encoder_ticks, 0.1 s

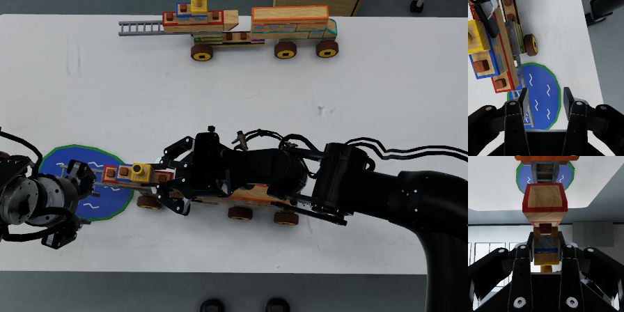R joints 81 -3 -10 71 -97 2 13, 351 171 177, 10 86 -50, -99 12 0, 32. L joints -146 26 88 -112 -64 -14 27, 292 272 200, 8 -12 -99, -95 30 -12, 45. Camera 166 21 1005, 26 0 -97, -1 -100 0
2974,2013,1934,2851,947,2076,2197,32,392,2344,3054,776,1315,1887,2359,45

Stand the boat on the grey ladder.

2965,2019,1932,2839,942,2066,2202,0,392,2329,3066,776,1306,1871,2350,47
